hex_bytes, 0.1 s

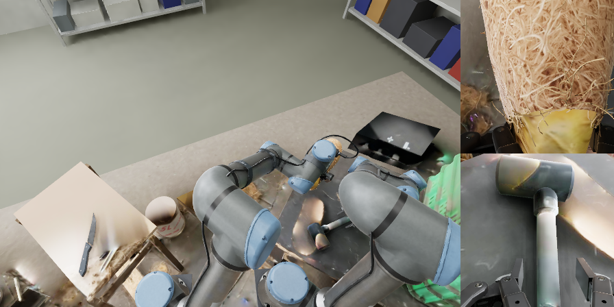R 454 1046 389, -60 78 -18, -40 -10 91, 55. L 356 1001 578, 18 95 24, 79 1 -61, 61. Camera 1081, -1 82 57, 100 2 0

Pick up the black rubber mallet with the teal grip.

7FD80573B8008008005FF7AC8528478077647F4C3D
